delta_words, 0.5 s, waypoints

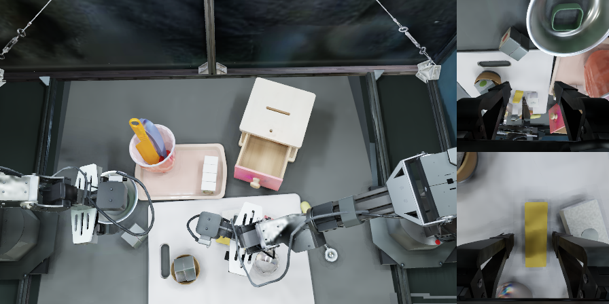R 25 976 138, -28 96 7, 24 -1 97, 42. L -218 867 186, 50 86 2, -4 0 100, 55. Camera 995, 1 94 35, 100 -1 0

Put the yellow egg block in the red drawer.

R down 2 close 35 L right 0 open 1
